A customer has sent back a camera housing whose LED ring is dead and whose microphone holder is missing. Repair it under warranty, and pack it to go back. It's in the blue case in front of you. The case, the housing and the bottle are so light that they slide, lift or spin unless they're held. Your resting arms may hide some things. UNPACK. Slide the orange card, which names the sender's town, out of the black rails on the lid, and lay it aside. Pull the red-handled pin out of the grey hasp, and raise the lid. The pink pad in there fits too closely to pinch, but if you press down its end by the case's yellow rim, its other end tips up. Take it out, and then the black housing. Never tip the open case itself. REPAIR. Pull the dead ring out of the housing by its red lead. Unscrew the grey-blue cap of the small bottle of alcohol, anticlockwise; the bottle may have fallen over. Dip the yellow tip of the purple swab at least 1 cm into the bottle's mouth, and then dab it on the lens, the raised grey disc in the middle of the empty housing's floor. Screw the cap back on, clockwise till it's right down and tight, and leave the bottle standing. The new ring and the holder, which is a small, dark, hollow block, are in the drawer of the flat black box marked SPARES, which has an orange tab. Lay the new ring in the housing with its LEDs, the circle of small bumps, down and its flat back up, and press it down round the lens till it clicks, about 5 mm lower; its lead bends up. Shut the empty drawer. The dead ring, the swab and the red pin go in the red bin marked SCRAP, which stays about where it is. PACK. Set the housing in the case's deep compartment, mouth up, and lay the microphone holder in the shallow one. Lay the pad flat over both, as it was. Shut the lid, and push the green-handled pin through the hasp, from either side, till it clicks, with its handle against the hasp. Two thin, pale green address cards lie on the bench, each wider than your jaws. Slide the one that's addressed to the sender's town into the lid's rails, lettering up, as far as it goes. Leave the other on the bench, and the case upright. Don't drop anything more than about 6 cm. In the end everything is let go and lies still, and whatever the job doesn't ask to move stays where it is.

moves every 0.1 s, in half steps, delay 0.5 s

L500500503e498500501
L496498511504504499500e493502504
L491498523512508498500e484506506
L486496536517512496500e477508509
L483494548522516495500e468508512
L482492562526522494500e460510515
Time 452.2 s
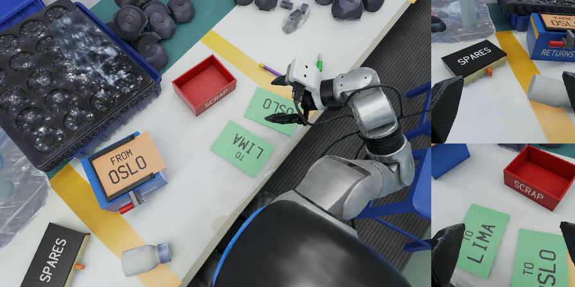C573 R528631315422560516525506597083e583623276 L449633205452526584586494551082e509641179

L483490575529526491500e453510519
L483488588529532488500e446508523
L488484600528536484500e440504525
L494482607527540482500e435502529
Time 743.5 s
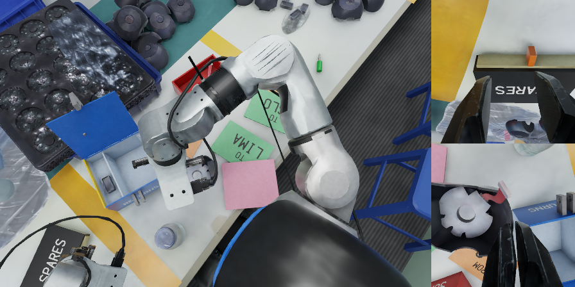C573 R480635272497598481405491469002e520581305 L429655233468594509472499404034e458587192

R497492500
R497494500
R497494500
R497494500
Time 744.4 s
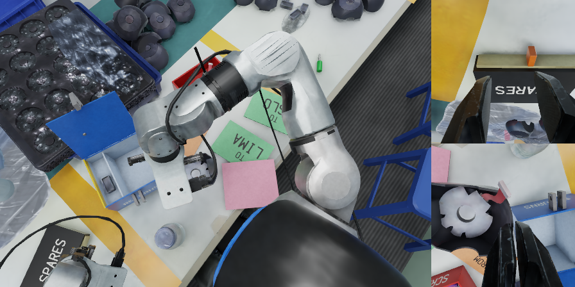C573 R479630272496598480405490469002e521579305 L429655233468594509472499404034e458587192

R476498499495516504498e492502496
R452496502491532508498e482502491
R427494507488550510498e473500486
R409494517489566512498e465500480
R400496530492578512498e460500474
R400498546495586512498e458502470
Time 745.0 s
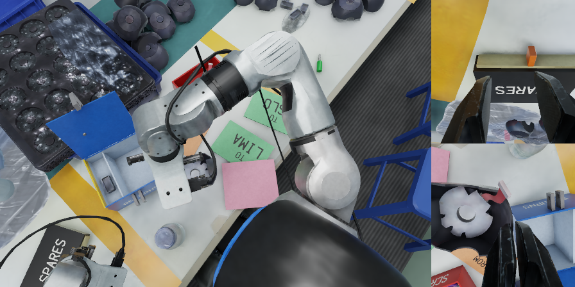C573 R478630272495598479405489472002e520579304 L429655233468594509472499404034e458587192

R409498559499592511498e459500467
R425500569502592509498e460502463
R444504574507590505498e463502463
R466506574510584502498e466502463
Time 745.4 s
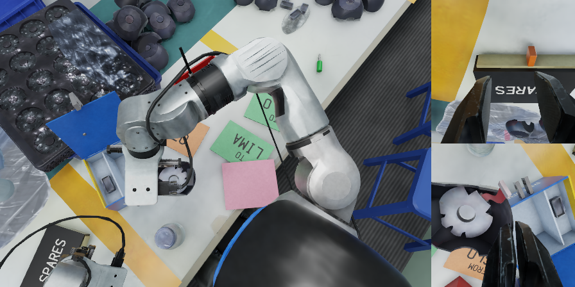C573 R466629272483596476402482500002e516579302 L429655233468594509472499404034e458587192

R485506568512574498498e472502464
R498504559513562494498e477500470
R505504549513548494498e482500473
R507500536510532497498e490500485
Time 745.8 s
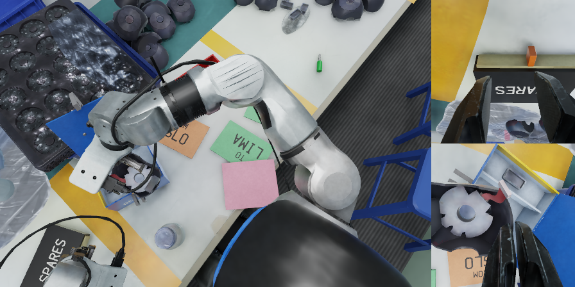C573 R450629280467594488416477549002e508580295 L429655233468594509472499404034e458587192

R505498525507516499498e498498494
R502498514506506500498
R501498510506502500498
R499498511507502499498
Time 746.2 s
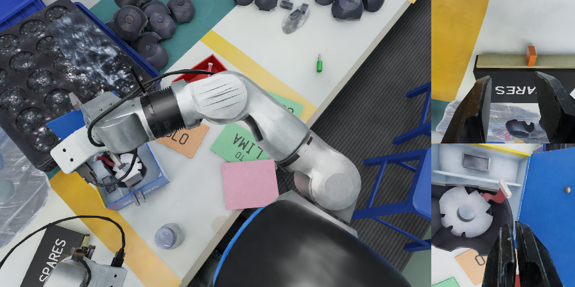C573 R447631289469595507444476579002e503580289 L429655233468594509472499404034e458587192

R501498510507502499498
R501498510
R501498507
R500498506
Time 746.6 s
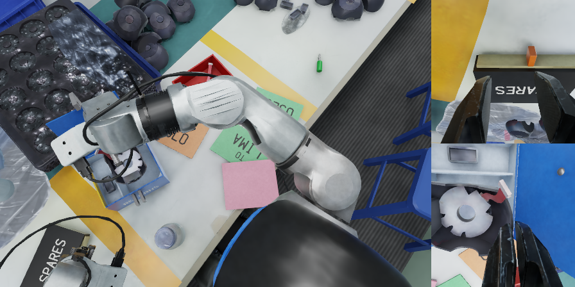C573 R447631291470595510450475583002e502580288 L429655233468594509472499404034e458587192

R500498503
hold
hold
hold
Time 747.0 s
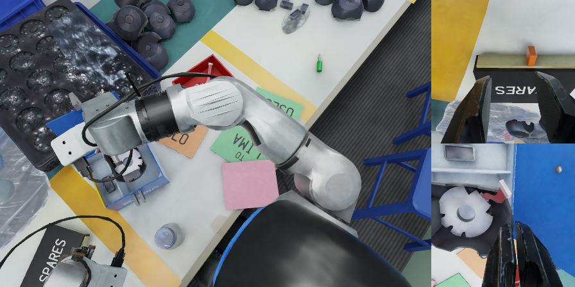C573 R447631291471595512450474583002e502580287 L429655233468594509472499404034e458587192

R497512500501496504498
R496524501504492507498
R496522495501494504498
R497522490
R497528490
R499536490
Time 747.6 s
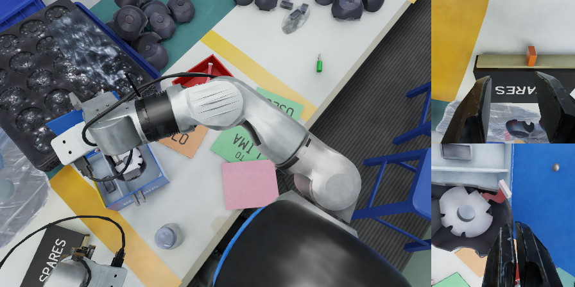C573 R447631292470594514450472582002e502580288 L429655233468594509472499404034e458587192

R499536490
R499534490
R498536488
R500534487
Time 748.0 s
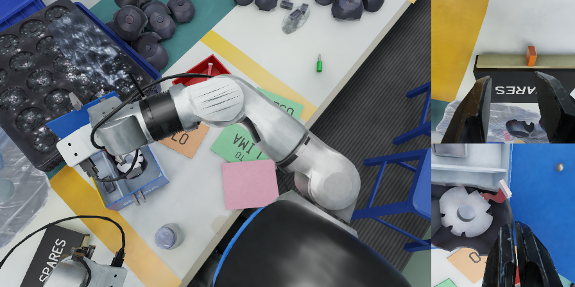C573 R447634293468593516449469580002e502583290 L429655233468594509472499404034e458587192

R500534487
R500534487
R500536487
R498536488
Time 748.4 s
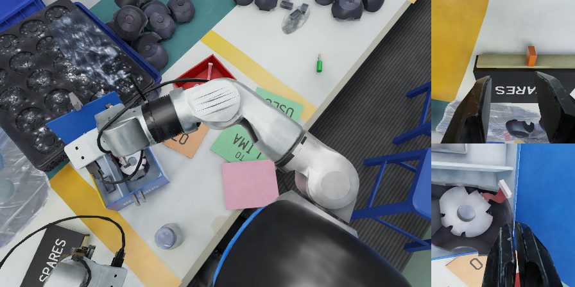C573 R447640293468593516450469581002e502586290 L429655233468594509472499404034e458587192

R498536488
R498534491
R499526493
R498518494
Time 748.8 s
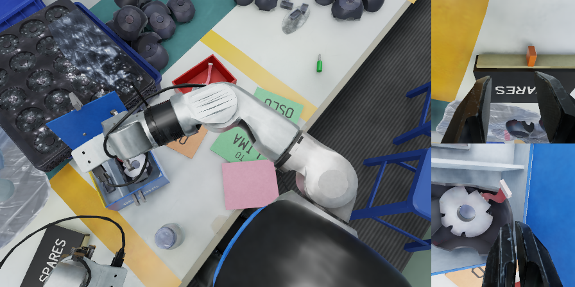C573 R447647293468593516449469580002e501591291 L429655233468594509472499404034e458587192

R499512493
R499508493498498501514
R499506493497498500514
R501506492497498500510
